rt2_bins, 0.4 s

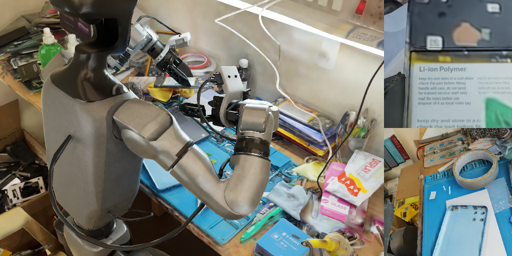R 197 -68 194, -3 95 -32, 94 -8 -32, 80. L 353 120 107, 37 -67 -64, -73 -63 25, 71. Camera -356 -607 752, 55 55 -63, 71 -70 0

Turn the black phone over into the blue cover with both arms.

0 147 136 136 189 171 134 0 112 128 179 67 147 69 161
